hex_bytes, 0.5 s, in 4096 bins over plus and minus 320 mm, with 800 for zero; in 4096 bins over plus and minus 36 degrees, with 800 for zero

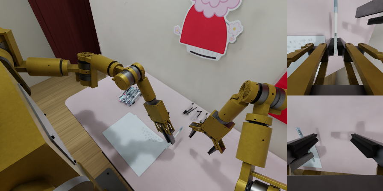R 262 685 316, -9 100 4, 69 9 -72, 91. L 130 685 338, 41 84 -35, 64 -54 -55, 8. Camera 764, 0 74 68, 100 0 0

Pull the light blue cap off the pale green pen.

81D5B880D6C286F6E4000800800800800800800FFF
